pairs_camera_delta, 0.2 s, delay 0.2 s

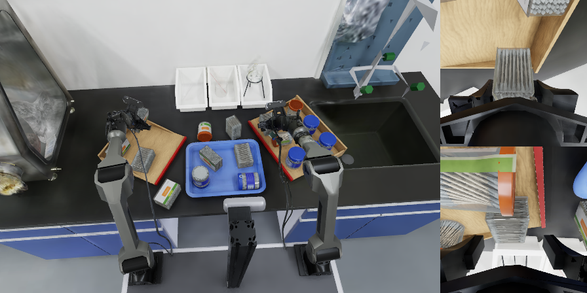R 232 -105 1192, -13 -8 99, -98 17 -12, 83. L -366 -116 1169, -1 -14 99, -93 -37 -6, 45. Camera 1032, -1 -55 -83

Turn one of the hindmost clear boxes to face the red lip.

R: position x=+7 y=-3 z=+2 rotation rx=+1.5 ry=+0.8 rz=-0.5 grip=+1 | L: position x=-11 y=+5 z=-1 rotation rx=-4.0 ry=+12.8 rz=+0.6 grip=-17
